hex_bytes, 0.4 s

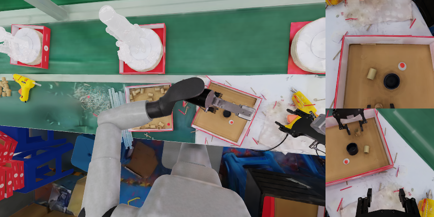R 340 644 -74, -51 77 38, 60 1 80, 54. L 108 720 -24, 38 91 -14, -33 -1 -94, 39. Camera 762, -20 98 -7, 98 20 0

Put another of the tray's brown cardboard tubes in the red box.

80080080080080080039B5899F04D474280D9E373A
